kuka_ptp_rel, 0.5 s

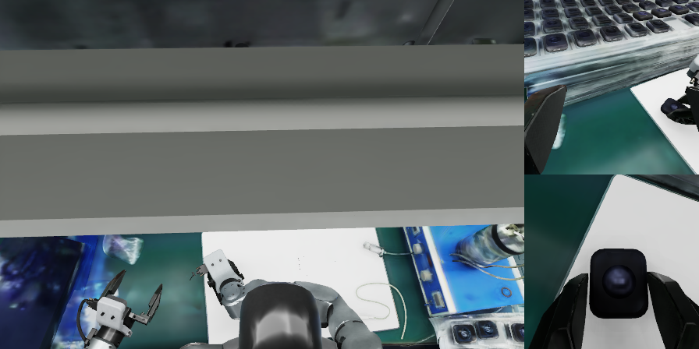R joints -59 6 70 10 80 29 -67, 217 139 31, 58 33 -75, 49 -87 0, 41. L joints 11 19 79 -41 -23 50 -83, 156 288 195, 91 -33 -25, -34 -94 1, 82. Camera 43 46 1050, 39 -1 -92, 1 -100 2

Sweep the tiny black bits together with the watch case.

R: PTP_REL {A1 0.03, A2 -1.42, A3 0.00, A4 0.36, A5 -0.23, A6 -0.40, A7 1.89}
R: GRIP(55.6)
